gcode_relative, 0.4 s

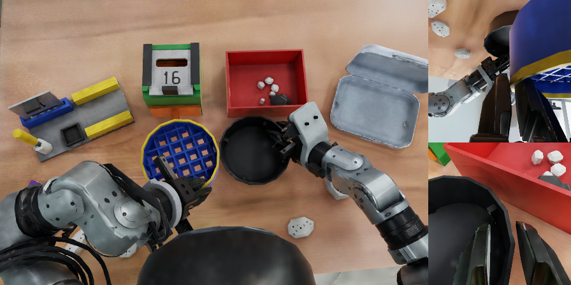R 305 -108 23, 61 55 -57, 55 -81 -20, 21. L 186 28 149, 33 -54 -77, 85 52 0, 6. Camera 113 16 689, 25 -1 -97, -4 -100 0

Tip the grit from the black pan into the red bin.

T1 G91 G1 X-5.3 Y-5.5 Z17.3 A-0.3 B-0.1 C-0.2 S23.8
T2 G91 G1 X1.0 Y-4.1 Z-1.8 A0.0 B0.0 C0.0 S0.0
